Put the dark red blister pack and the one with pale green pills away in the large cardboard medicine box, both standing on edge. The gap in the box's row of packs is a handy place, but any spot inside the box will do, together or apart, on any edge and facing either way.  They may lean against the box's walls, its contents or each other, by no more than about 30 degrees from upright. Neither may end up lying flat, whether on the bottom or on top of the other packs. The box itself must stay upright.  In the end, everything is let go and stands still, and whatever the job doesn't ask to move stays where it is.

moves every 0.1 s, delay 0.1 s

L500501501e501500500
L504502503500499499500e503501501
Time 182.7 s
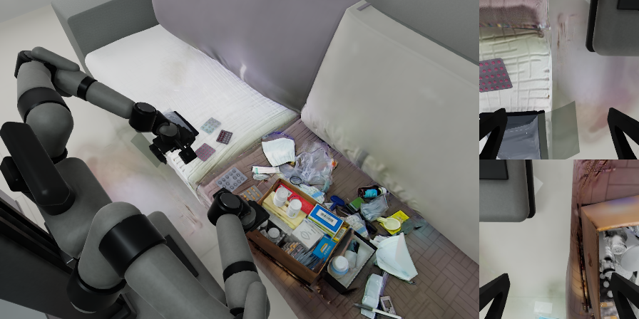C556 R504729338498600501574500567089e501642261 L446731407500600501426501433089e371643413

L505506506499496499500e505503502
L507510511499494499500e507504503
L511512512498493498500e510506504
L513513514497492497500e512506504
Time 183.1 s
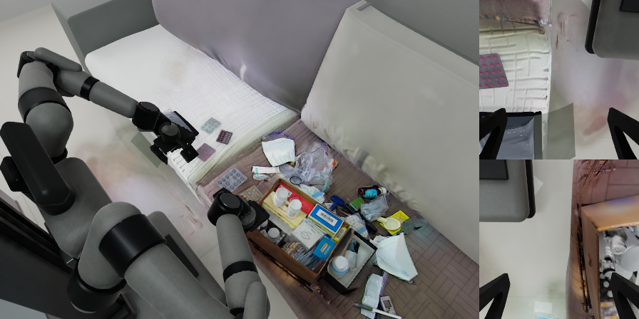C556 R504729338498600501574500567089e501642261 L446735410499600499431499428089e373644413

L515514516497490497500e514507504
L517515519498487496500e516507504
L521514522498486495500e519508504
L523513524498484495500e520508504
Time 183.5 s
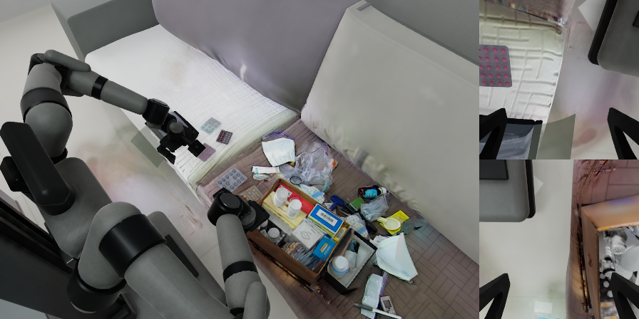C556 R504729338498600501574500567089e501642261 L449743416502600494444497417089e377647415

L524512526499482495500e521508504
L526511526499480494500e522508503
L527509527499479494500e523508502
L527507530500478494500e523507501
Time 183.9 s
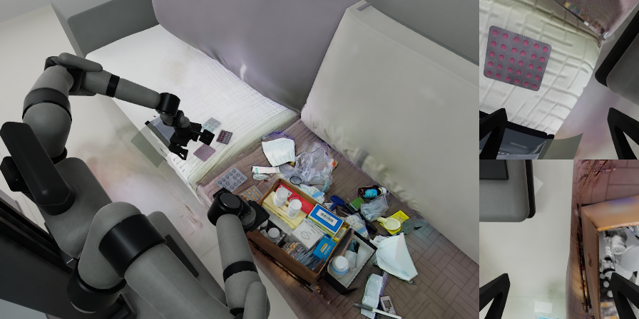C556 R504729338498600501574500567089e501642261 L455749427509599493470496405089e385650416

L527505531501477494500e523506501
L525503531501476494500e523506500
L523501531501475494500e523505499
L521499532502475495500e523505498
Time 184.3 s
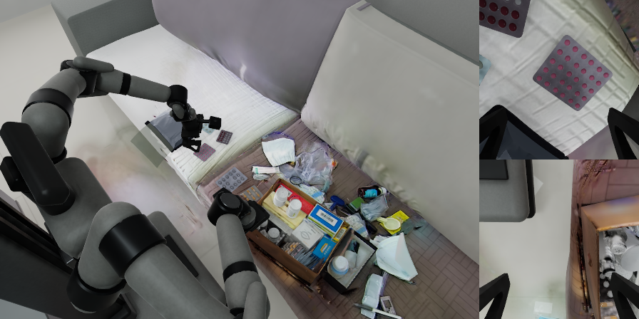C556 R504729338498600501574500567089e501642261 L461753439516599498505498400089e393653416

L519498531502476496500e523505498
L518497527502477497500e523504497
L515496525502477497500e522503497
L514494522502479497500e520502496
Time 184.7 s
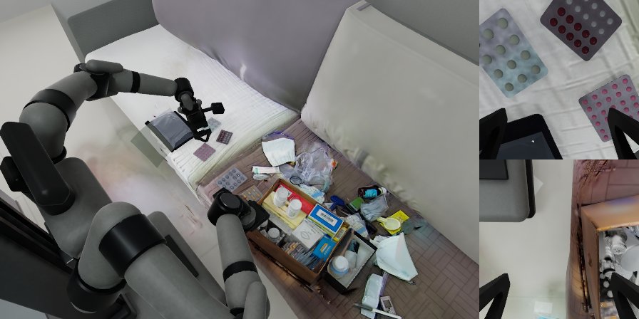C556 R504729338498600501574500567089e501642261 L464754451518598507540500408089e401655416

L511494520501481498500e518502496
L508494517501483499500e516502496
L508495513501485499500e514501497
L508495510501489499500e512501497
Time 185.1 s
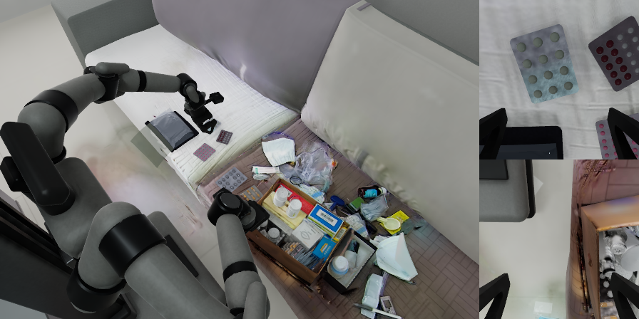C556 R504729338498600501574500567089e501642261 L465754459515598513563501422089e407656415

L508495507501492498500e509500498
L507495504501495498500e506499498
L506495502e504499499
L506496501
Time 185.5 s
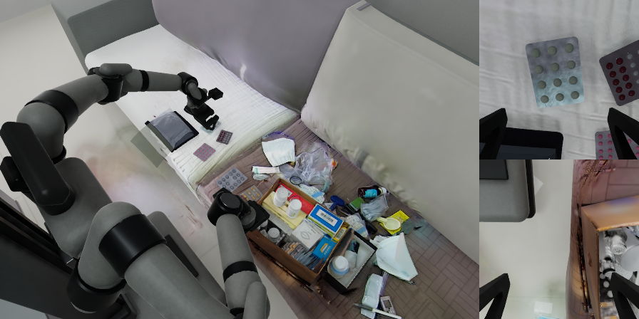C556 R504729338498600501574500567089e501642261 L465753462514598515571501430089e409656414

L506497501
L507497501
L506497500
L506497499
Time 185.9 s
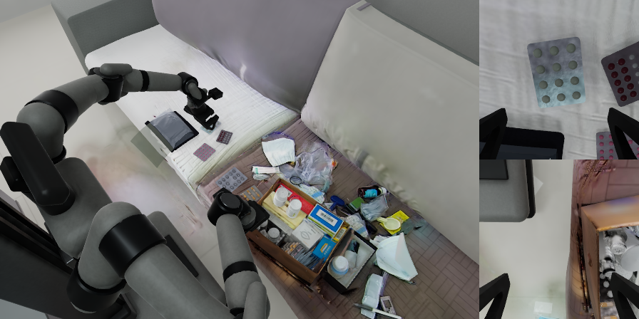C556 R504729338498600501574500567089e501642261 L465753462514598515571501430089e410657414

L506496500
L506496500
L506496500
L506496500
L506496501
L506496500
L506496500
L506496500
R500494500500499500495 L506498501500500499495
R500488501501498500495 L507500501500499499495
R502482503503494500490 L507506501500497499495
R503479504505490500490 L508510501500496499500e518503493
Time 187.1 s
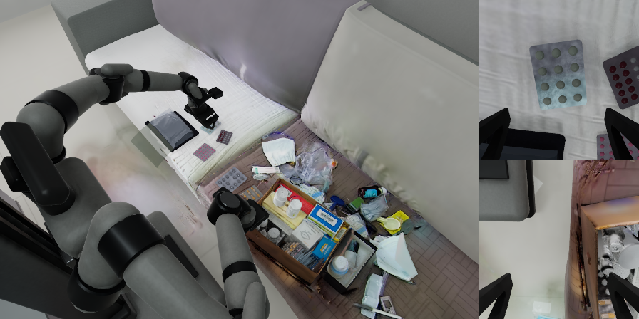C556 R503726339498600502573500569083e500640260 L466753463514598516572501431084e411657413

R506480505507487499490e484472489 L506514500500497499500e520504491
R506484505508484499490e483473489 L509512499500498499500
R509484506509484498490 L512509499
R511483507510484497490 L510509498
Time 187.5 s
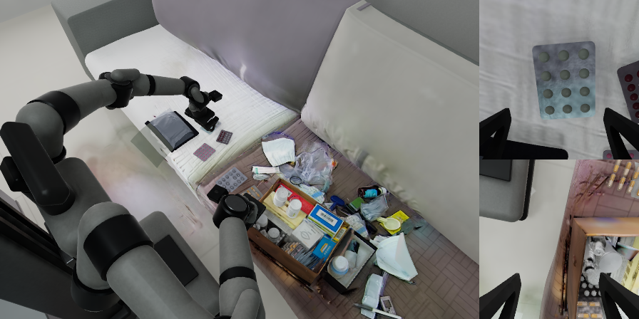C556 R503720341495599511557494582067e496632256 L466758464512598517576502435082e416659411

R510485506509484497490 L506509497
R510486505509484498490 L504509497
R509486506509484498490 L506505498e513501492
R509487505509484498490e493491498 L507503499e514499492
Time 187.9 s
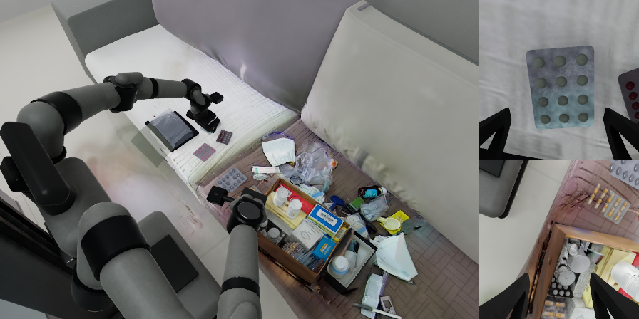C556 R505714345493597524535480591051e492628252 L466762464512598517576502435082e419661410

R508488505509484498490e496492501 L509501498
R509485507509484498490 L510501497
R506483511509483498490 L507502499
R505485511509482498490 L506502500
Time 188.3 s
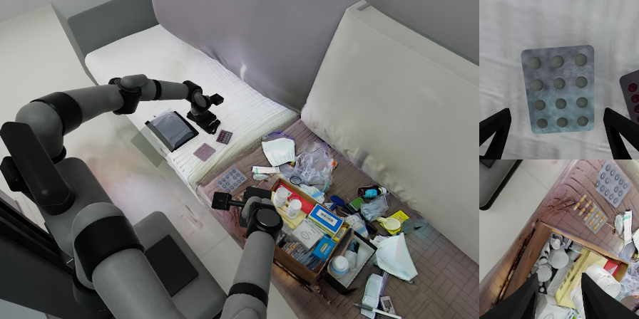C556 R508709347487593533514468594036e490626252 L466763464513598517576501435082e422661408

R505487508509483498490 L505503499
R504489508509483499494 L506502497e509501493
R504488508509483499500 L506502497e509500493
R504488508509483499500 L507501498
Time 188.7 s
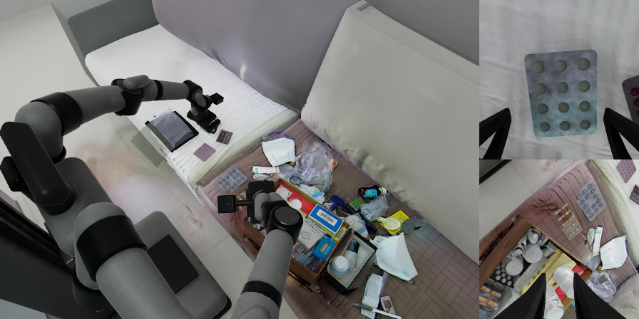C556 R511702350480589541490456589024e493627253 L466763464513598517576501435082e423661407

R502489508508483500500 L506502497500500499495
R502491507507485500500 L506502497500500499495
R502494506505489500500 L505502497500500499490
R501496504504491500500 L504502497500500499490
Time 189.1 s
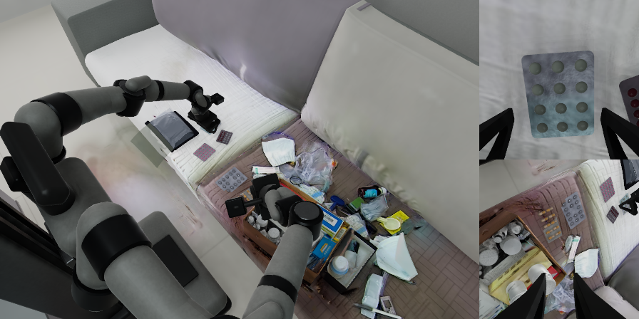C556 R512698353472584546472447580024e496630257 L467763464513598517576501435076e424661406

R501496504504492500500 L503502498500500499492
R501496503504493500500 L503502499e505501496
R500497503504493500500 L502502499e506501495
R500498503503494500500
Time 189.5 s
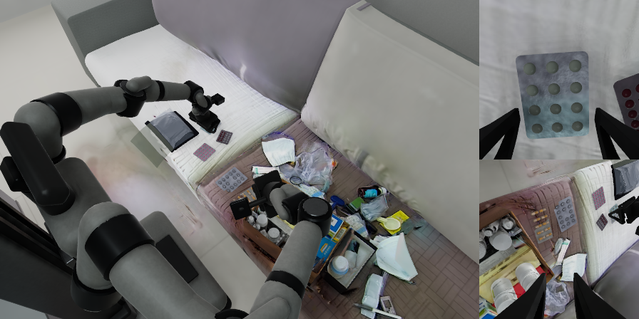C556 R513695354467582547464443574024e499632259 L468763464514598517576500436066e425661406

R501497503502495500500 L502501499
R501496503503494500500
R500498502502496500500
L502501500
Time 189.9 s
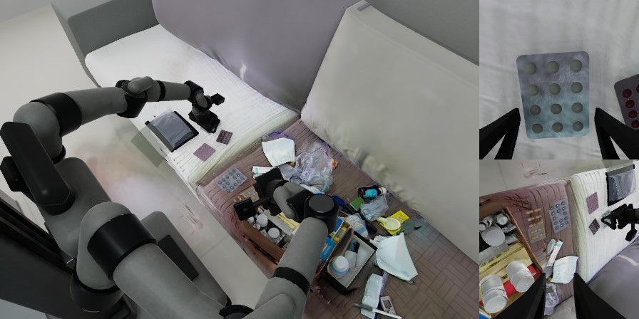C556 R513694355464580548458440569024e500633261 L468763464514598517577500436066e425661405

L502501500
L502501499
L502501499
L502501499
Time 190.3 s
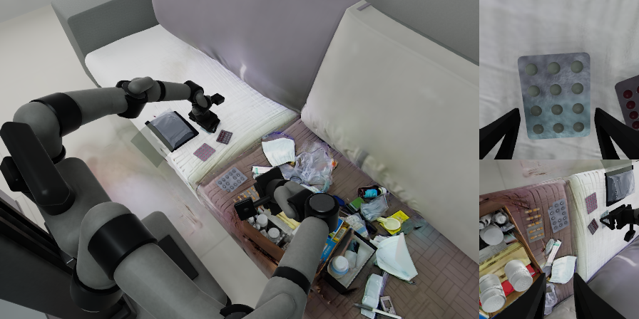C556 R513694355464580548458440568024e500633261 L468763464514598517577500436066e426661405

L501501499
L501501499
L502501498
L503501498
L503501498
L503501499
L502501499
L501501499
L502501498500501500495
L503501498500501500495
L503501498500501500494
L501501499500501500494
L500501500500500500494
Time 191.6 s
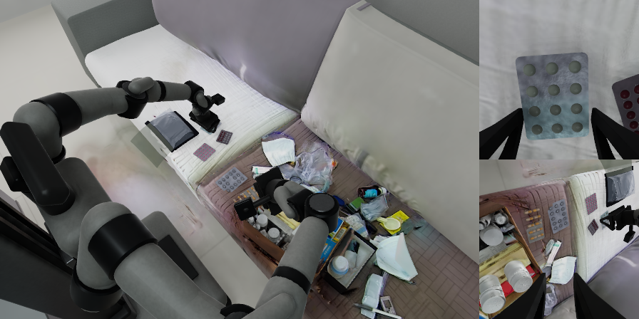C556 R513694355464580548458440568024e501633261 L468763464514598517576500435059e426661405

L500501500500500500494
L500501499500500500495
L500501500500500500495
L501500499500501500507
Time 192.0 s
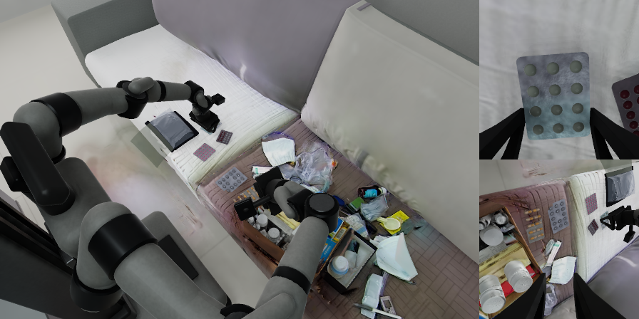C556 R513694355464580548458440568024e501633261 L468763464514598517576500435057e426661405

L502499498
L502495499
L501491499
L501486500
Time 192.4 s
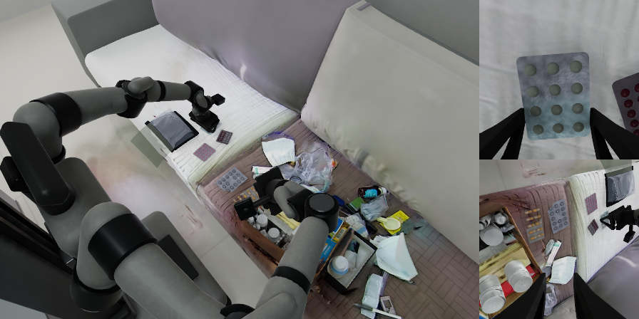C556 R513694355464580548458440568024e501633261 L468763463514598516576500435057e425660406

L502481501
L504474502
L503471501
L502476501
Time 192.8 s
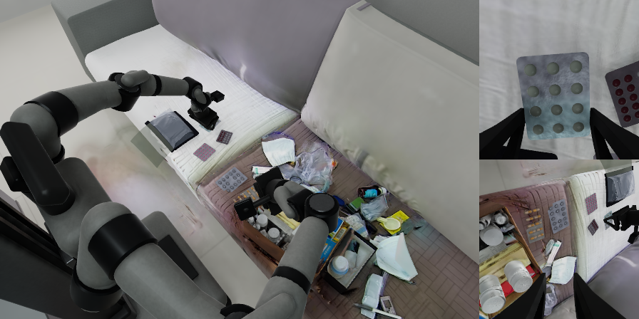C556 R513694355464580548458440568024e501633261 L468757463514598516576500435057e422656408

L502482502
L502491500
L503496498
L503498498
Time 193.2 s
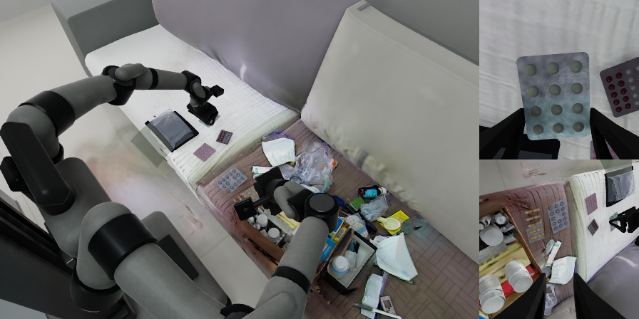C556 R513694355464580548458440568024e501633261 L468752464514598517576501435057e419652409

L503497498
L503497498
L503497498
L503497498
L503497498
L503497499
L503497499
L502498499
L502498499
L502498499
L502498500
L502498500
L502498500
L502498500
L506498499501501499500e500499500
L516497498502506495500e499497500
L531496493504513490500e497495501
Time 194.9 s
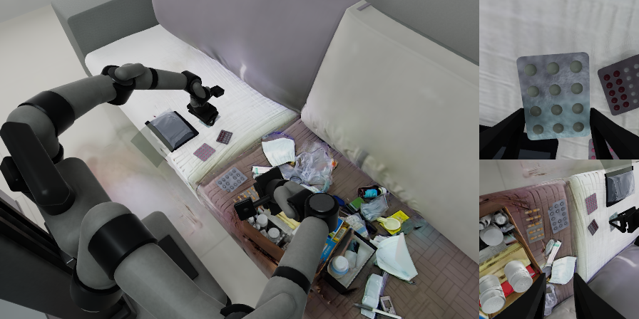C556 R513694355464580548458440568024e501633261 L469752463515597517575500434057e419652409

L546492486506520485500e495493502
L556488475506526482500e493492502
L563482459504532479500e492491502
L565475442503537476500e491490502
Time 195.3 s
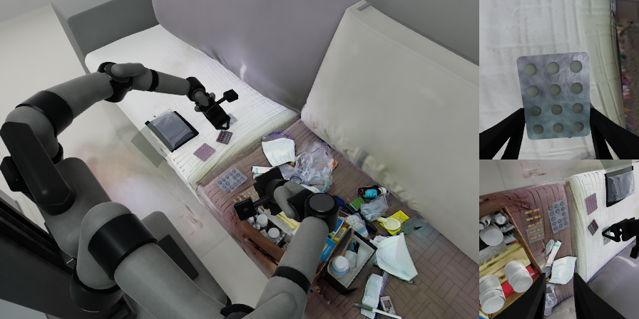C556 R513694355464580548458440568024e501633261 L488749455540590515551492414057e417650409

L561468423501541474500e490489502
L551463404499545474500e490489502
L535458391497547476500e490490502
L516455386496547477500e490490502
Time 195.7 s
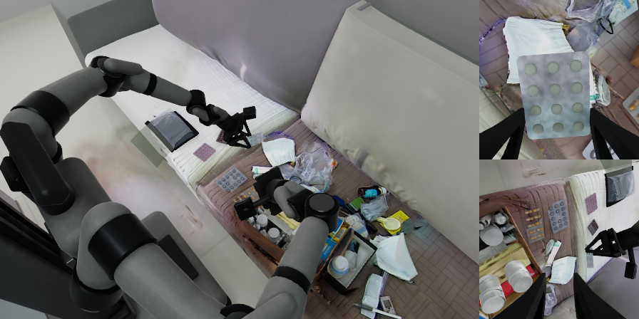C556 R513694355464580548458440568024e501633261 L511736422570569481489485402057e414646410

L497455390495545479500e491490501
L482459402495541482500e492491501
L475465419496534486500e493493501
L476473440497526489500e494495501
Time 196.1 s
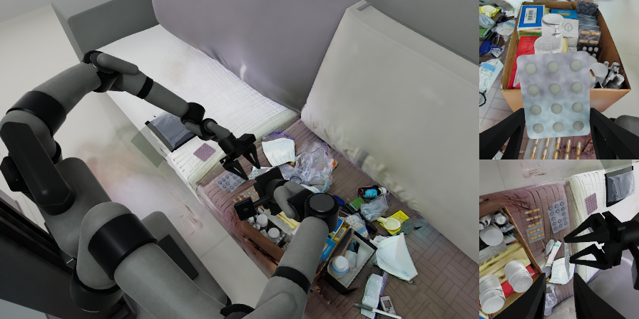C556 R513694355464580548458440568024e501633261 L510719379561547436431491428057e410642411

L483484465498516494500e497497500
L492494488499506498500e498498500
L497498498
L499499499
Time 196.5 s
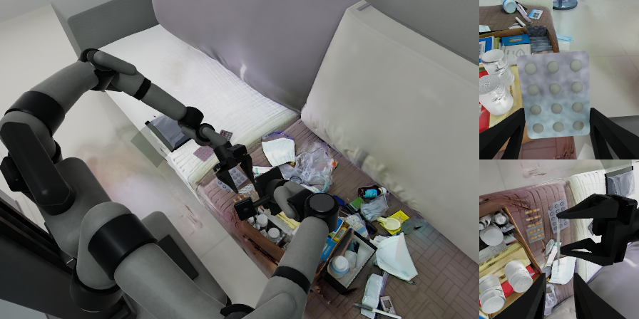C556 R513694355464580548458440568024e501633261 L505714367551541424419494442057e409641411

L499498498
L500498498
L500498498
L500498498
L500498498
L500498498
L500498498
L500498498
L500499498
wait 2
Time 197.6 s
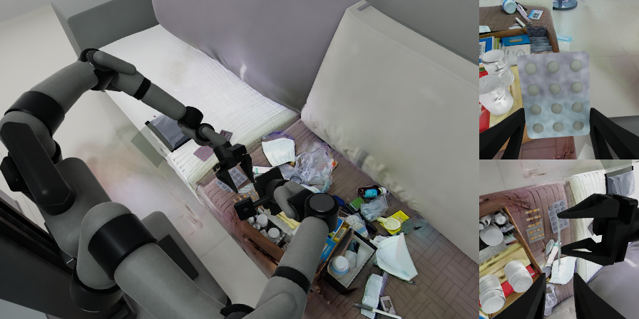C556 R513694355464580548458440568024e501634261 L505713367551541424418495442057e409641411

hold
R499503502
R498506505499499501500
R495513510498497502500
R494517513498497503500
R493513509499497503500
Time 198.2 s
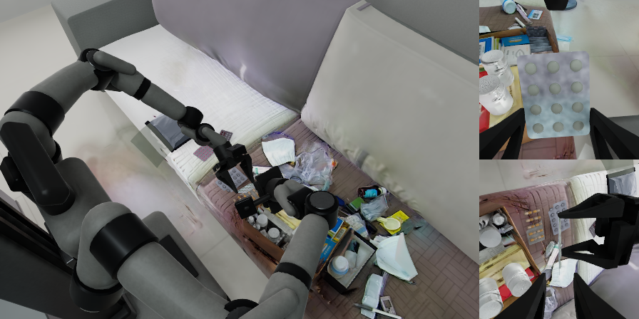C556 R513697358462580546457440568024e502636263 L505713367551541424418495443057e409641411

R494511507
R495511506499499501500
R495511507
R498507506
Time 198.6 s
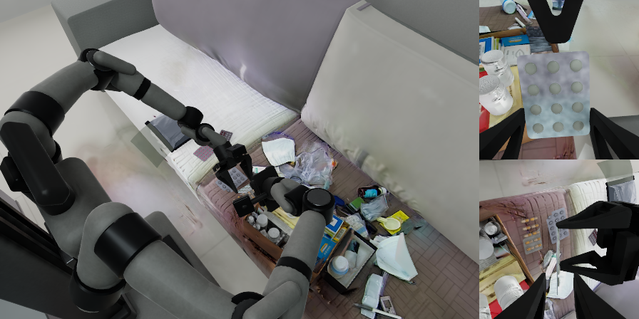C556 R510701361458579544457440567024e504639267 L505713367551541424418495443057e409641411

R499506504
R499506503
R498507503
R497506503
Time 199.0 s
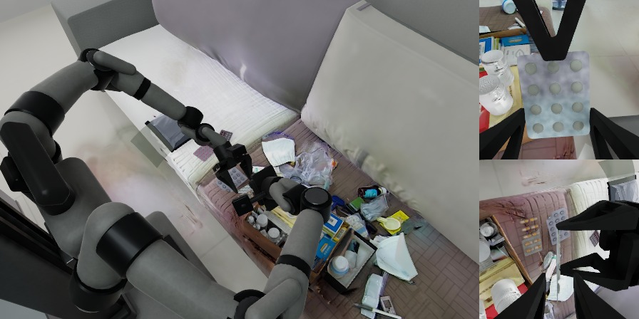C556 R510704362458580544457440568024e505641268 L505713367551541424418495443057e409641411

R497505504
R496505504
R496505504
R497504502
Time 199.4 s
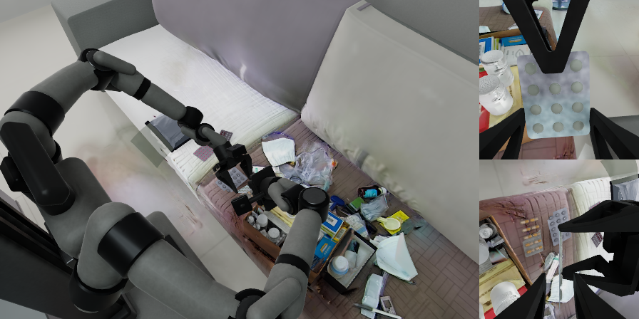C556 R509706363459580544457441568024e505642268 L505713367551541424418495443057e409641411

R498502502500500500495
R499500501500500500495
R499500501500500500495
R499500501500500500495
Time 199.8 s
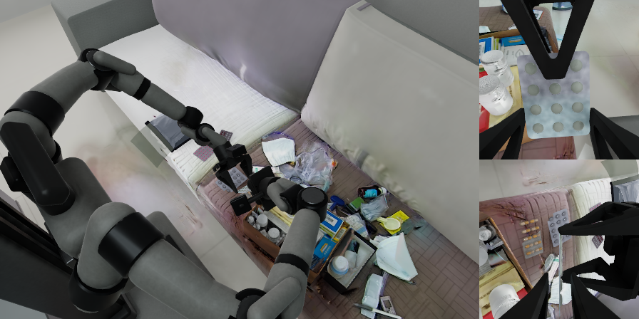C556 R508706363458580543457441568019e506642268 L505713367551541424418495443057e409641411

R499500501500500500495
R499500501500500500495
R499500501500500500495
R499500501500500500495
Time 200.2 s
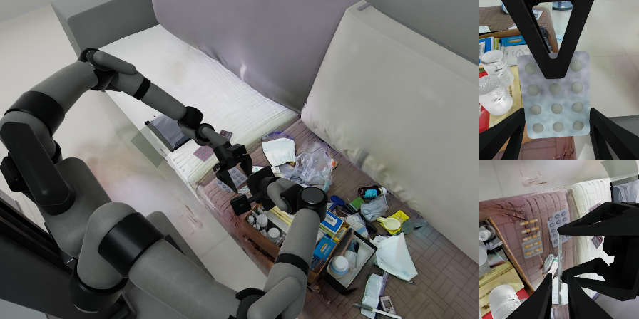C556 R508706363458580543457441568012e506643269 L505713367551541424418495443057e409641411

R500500500500500500495
R500500500500500500495
R500499500500500500495
hold
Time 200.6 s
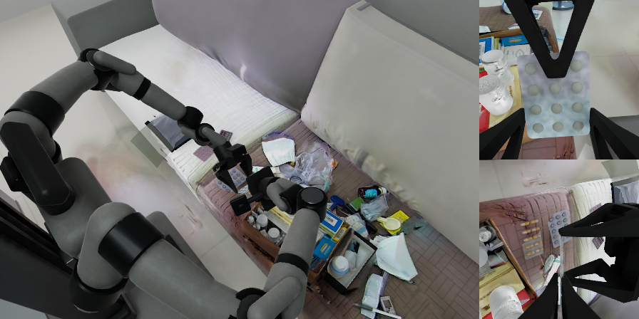C556 R508707363458580543457441568002e506643269 L505713367551541424418495443057e409641411

hold
hold
R500500500500500501508
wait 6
L500500500500500500522
L500499500500500500522
L500500500500500500514
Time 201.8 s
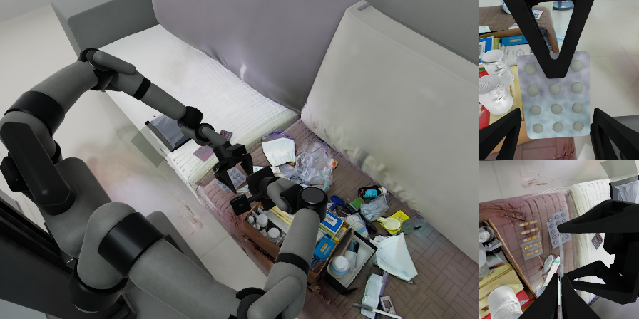C556 R508706363458580543457440568003e506643269 L505713367551541424418495442070e409641411

hold
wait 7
R505502497499501499500e499498500
R518508488494504498500e498493501
R536515474489508496500e497486502
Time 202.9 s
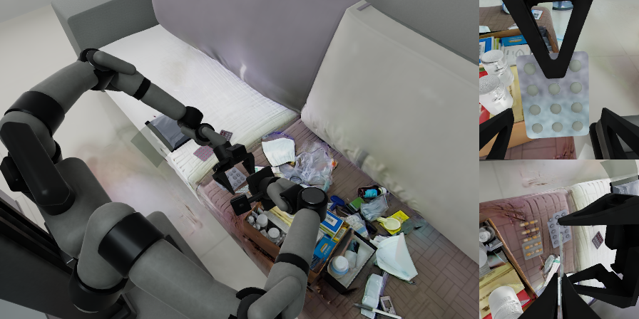C556 R509707362458580542458442569003e505642269 L505713367551541424418495443077e409641411

R549516461485511494500e495481503
R556511452484513492500e493478503
R557504447484513492500e492478503
R552498446485512492500e492480503
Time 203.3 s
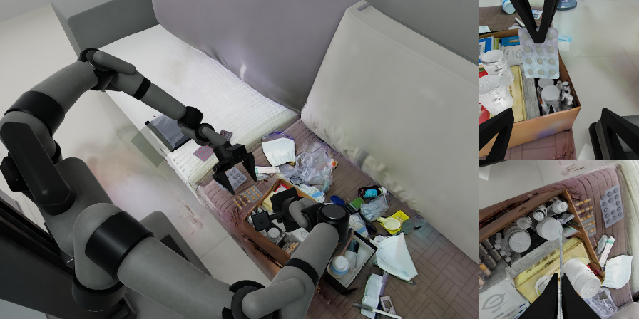C556 R529715345471591530467461586003e504636270 L505713367551541424418495443077e409641411

R541494454488510493500e493483502
R525493472493506495500e495489501
R510494491497502498500e498495502
R500497501
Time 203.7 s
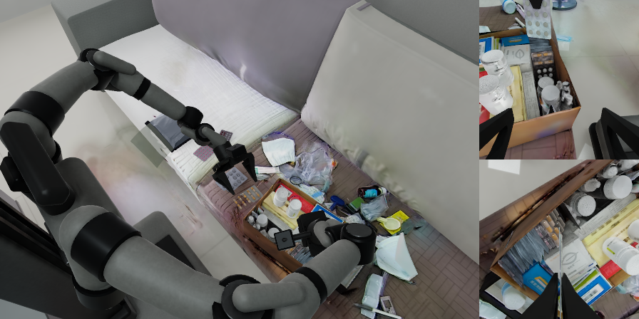C556 R544714329482597519477477594003e501630270 L505713367551541424418495443077e409641411

R497500502
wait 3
L500499501e500500500
L502499502502501498500e500501500
L504499503504503496500e502502500
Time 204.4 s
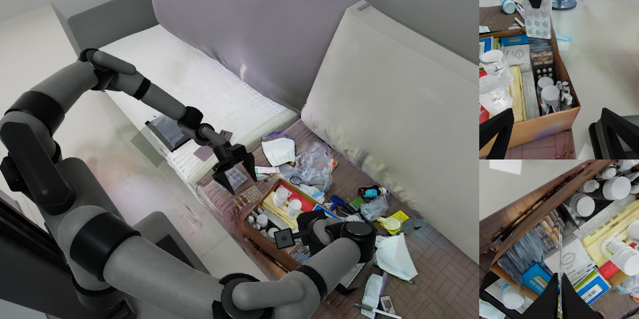C556 R544713329482597519476477594003e501630271 L505713367550541424418495443077e409641411

L507498505505504494500e503503500
L509499509507504493500e504504500
L510500509509506493500e504506501
L511500510510507492500e505507501
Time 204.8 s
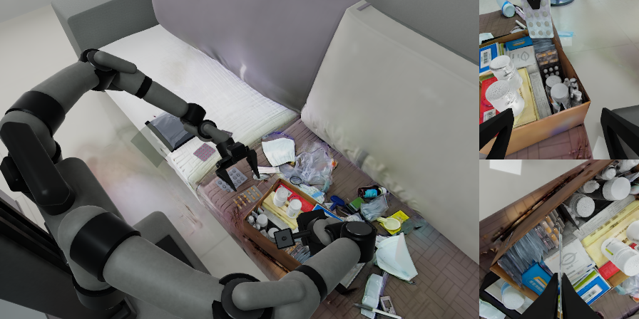C556 R543713329482597519476477594003e501630271 L507712369549544425414508449077e410642411

L512501513512507491500e506507500
L511504516513508491500e506508500
L512504518514509491500e507509500
L512506521515508491500e507510500
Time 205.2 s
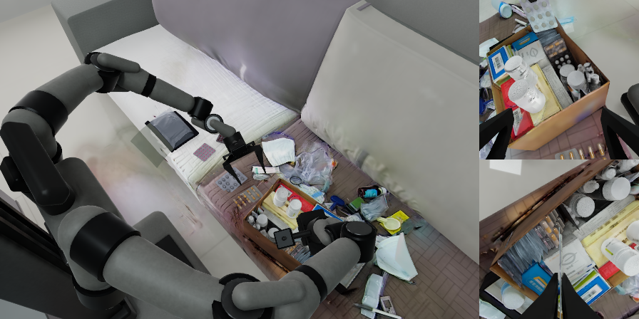C556 R543713329482597519476477594003e501630271 L511712375546551428411527463077e412644411

L511509524517508491500e507510500
L510511527518508492500e507511500
L510513531518508494500e508511500
L508515534518507495500e508511499
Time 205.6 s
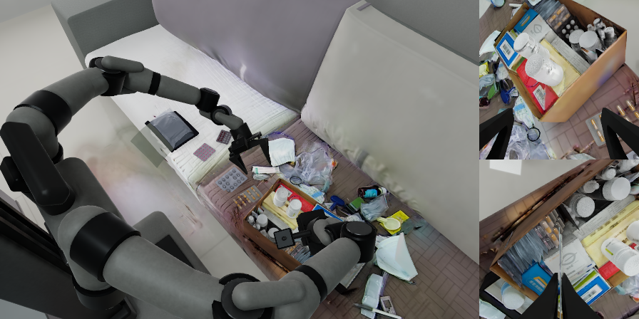C556 R543713329482597519476477594003e501630271 L516715386545563437412545483077e414648411

L505518537519506497500e507512499
L503520540519505499500e506512500
L501522543519505500500e507512499
L496524545518504501500e507512499
